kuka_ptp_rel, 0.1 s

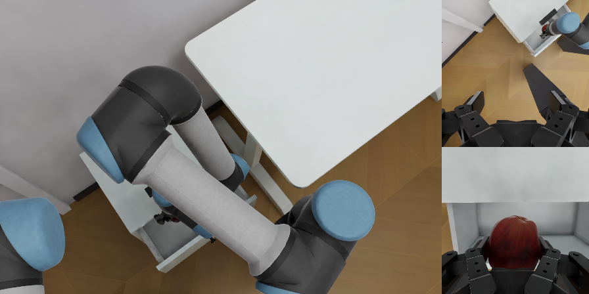R joints -162 -16 129 -203 -90 19, 295 -12 -225, 0 0 -100, -1 -100 0, 59. L joints -203 -116 117 -89 -91 18, 324 253 397, -3 -1 -100, -65 -76 2, 85. Camera 14 25 1074, 27 -20 -94, -59 -81 0

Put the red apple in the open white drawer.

R: PTP_REL {A1 0.04, A2 0.10, A3 0.02, A4 -0.11, A5 0.00, A6 0.05}
R: GRIP(19.9)
